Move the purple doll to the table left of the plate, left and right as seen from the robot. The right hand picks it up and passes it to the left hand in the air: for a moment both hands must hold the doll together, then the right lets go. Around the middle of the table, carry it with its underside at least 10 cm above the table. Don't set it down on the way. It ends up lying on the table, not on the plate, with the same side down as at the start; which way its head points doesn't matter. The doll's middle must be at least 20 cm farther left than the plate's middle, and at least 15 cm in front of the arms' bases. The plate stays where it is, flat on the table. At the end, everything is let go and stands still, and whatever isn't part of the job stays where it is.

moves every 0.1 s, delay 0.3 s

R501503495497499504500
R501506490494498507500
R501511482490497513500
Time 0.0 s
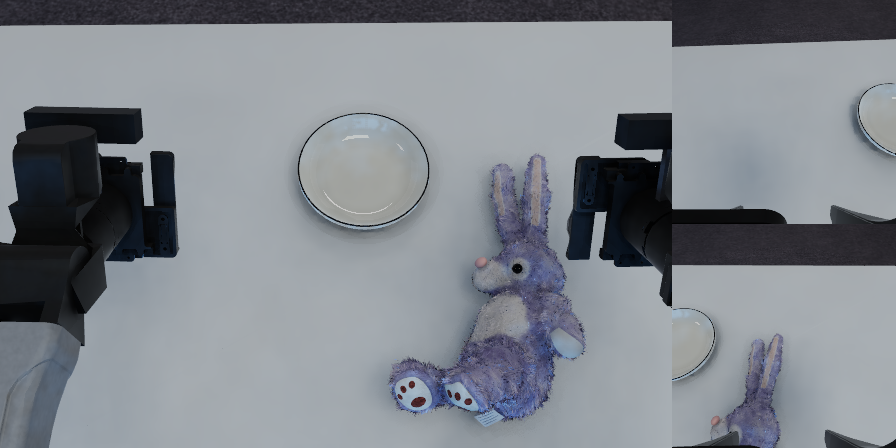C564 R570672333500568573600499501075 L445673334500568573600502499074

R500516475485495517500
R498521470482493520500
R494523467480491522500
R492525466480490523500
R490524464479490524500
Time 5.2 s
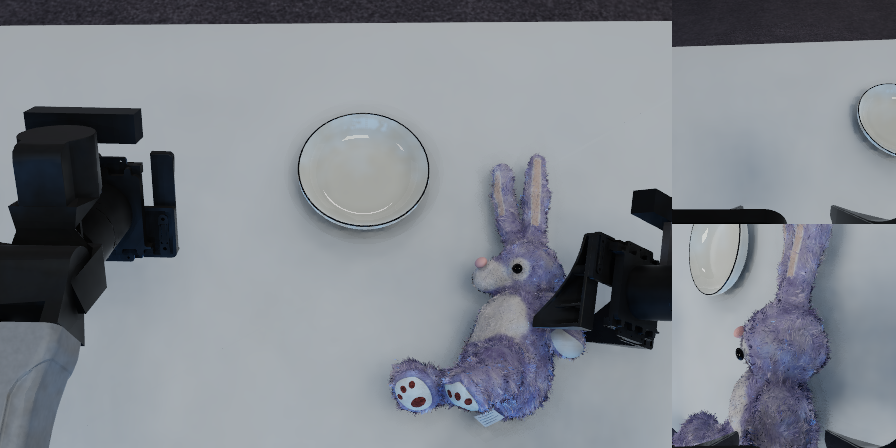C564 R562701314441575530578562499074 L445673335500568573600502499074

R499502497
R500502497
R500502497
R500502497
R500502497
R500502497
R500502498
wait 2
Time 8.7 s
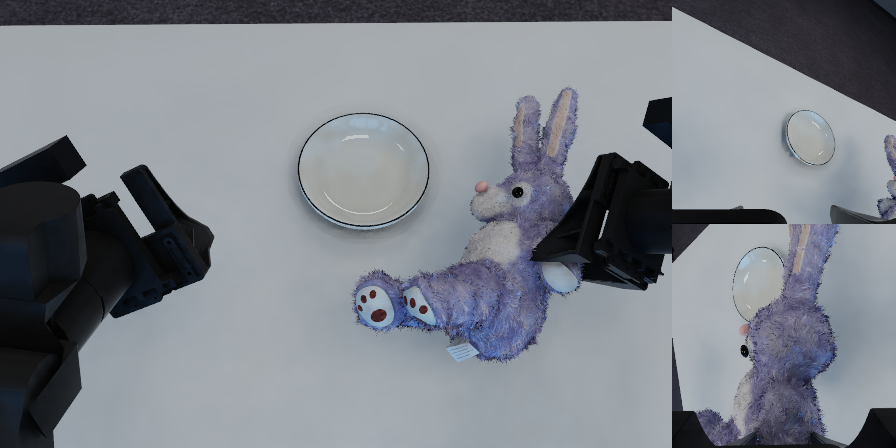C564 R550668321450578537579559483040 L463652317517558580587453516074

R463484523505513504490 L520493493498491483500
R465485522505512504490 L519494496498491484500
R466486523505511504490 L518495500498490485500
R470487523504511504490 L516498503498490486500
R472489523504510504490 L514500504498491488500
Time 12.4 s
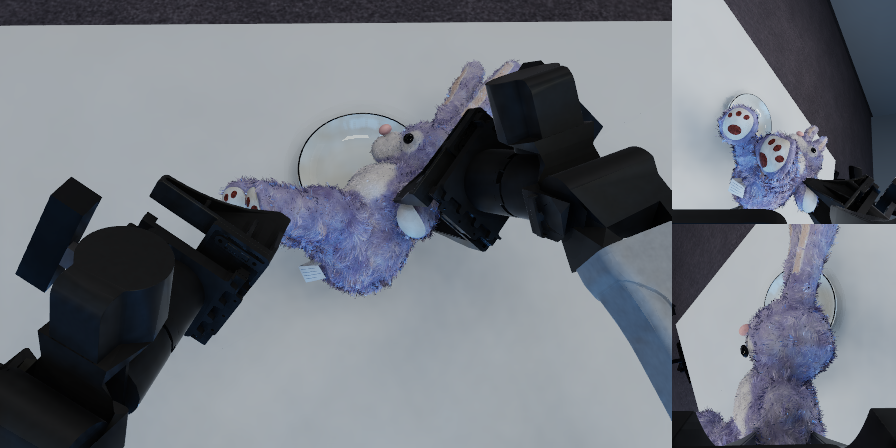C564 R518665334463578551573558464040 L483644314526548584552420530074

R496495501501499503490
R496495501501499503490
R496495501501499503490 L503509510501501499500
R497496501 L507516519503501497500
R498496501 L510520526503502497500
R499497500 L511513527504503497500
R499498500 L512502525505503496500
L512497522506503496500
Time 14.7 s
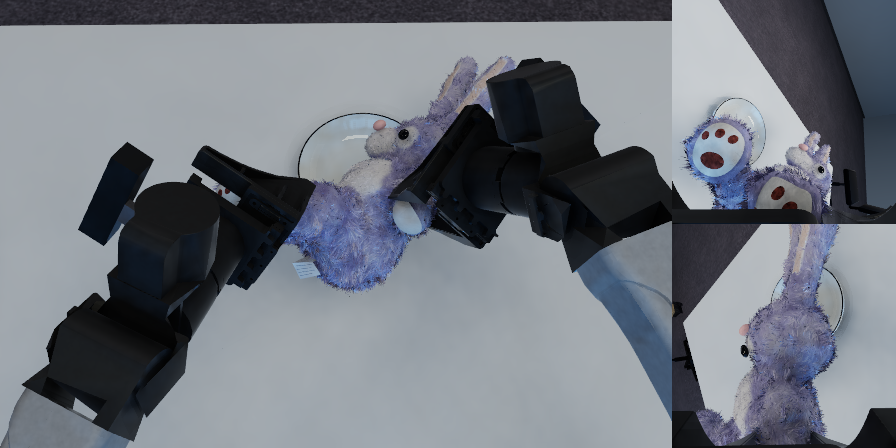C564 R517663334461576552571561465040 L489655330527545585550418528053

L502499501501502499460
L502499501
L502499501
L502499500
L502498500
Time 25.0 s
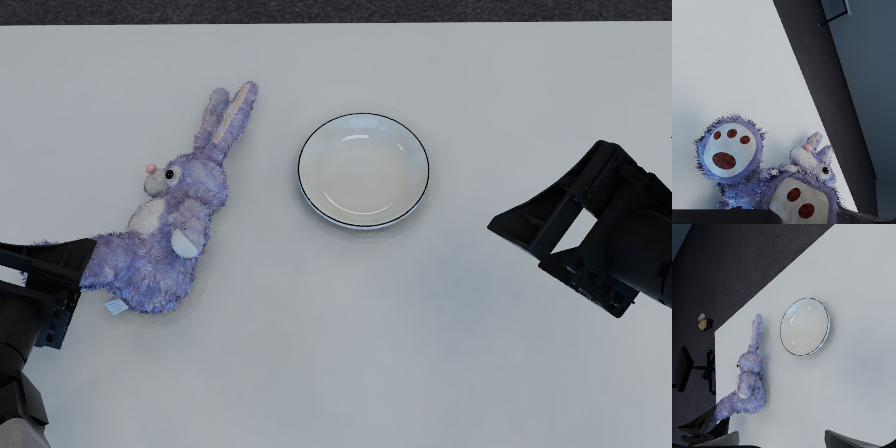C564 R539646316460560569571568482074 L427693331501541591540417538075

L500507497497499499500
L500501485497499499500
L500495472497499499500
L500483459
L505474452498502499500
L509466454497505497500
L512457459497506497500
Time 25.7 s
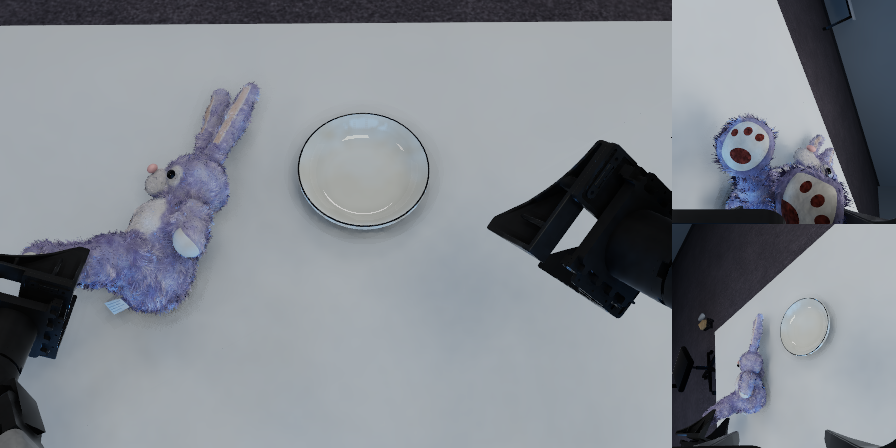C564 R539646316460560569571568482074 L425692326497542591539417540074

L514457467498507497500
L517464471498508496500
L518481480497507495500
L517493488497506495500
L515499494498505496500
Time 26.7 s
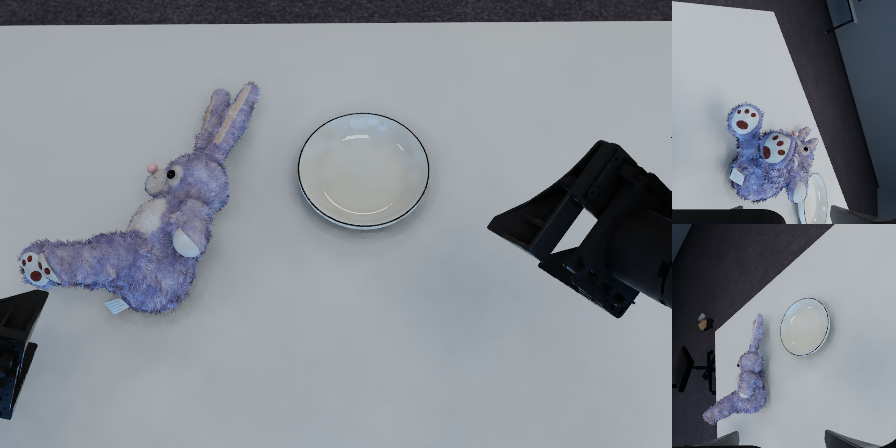C564 R539646316460560569571568482074 L425674308497544590537417542074

L505493500501503500500
L505493500501503500500
L505493500501503500500
L505493500502503500500
L505492500502503501500
L504493500
L504493500
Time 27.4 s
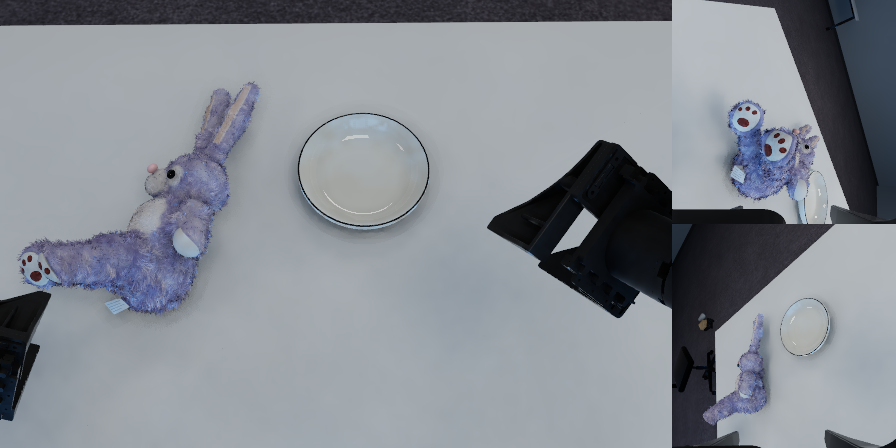C564 R539646316460560569571568482074 L425674308499545589537417542074

L503493500
L503493500
L503493500
L503493500
L503493500
L503494500
L503497500
L502499499
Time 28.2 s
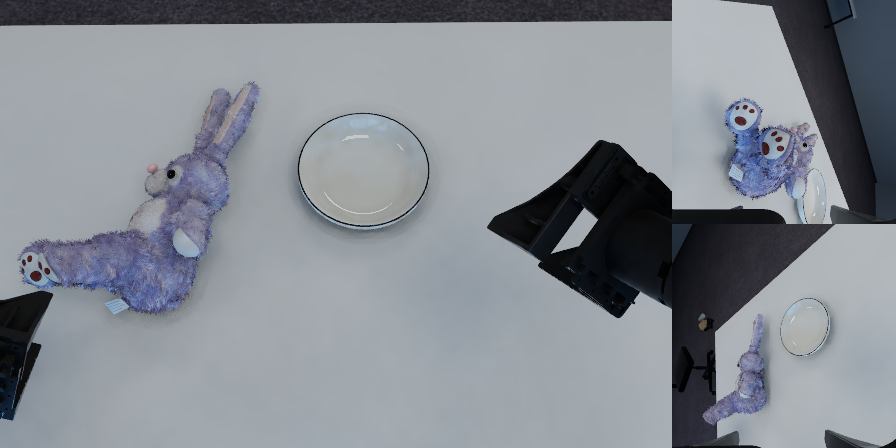C564 R539646316460560569571568482074 L425674308500544590538417541074

hold
hold
hold
hold
hold
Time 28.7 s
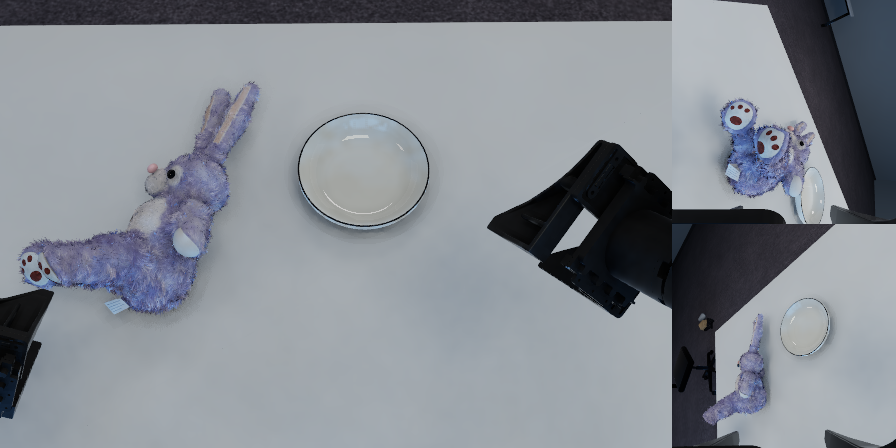C564 R539646316460560569571568482074 L426673308500543590539417540074

hold
hold
hold
hold
hold
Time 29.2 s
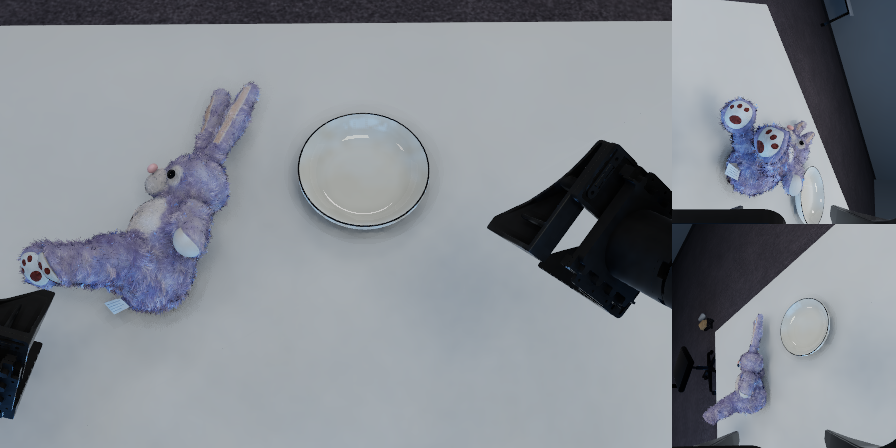C564 R539646316460560569571568482074 L426672307501543590539417540074

hold
hold
hold
hold
hold
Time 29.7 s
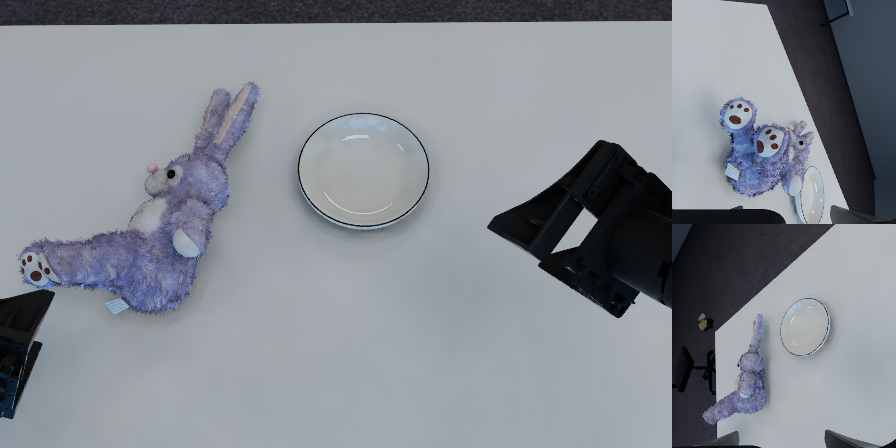C564 R539646316460560569571568482074 L426672307501543590539417540074

done
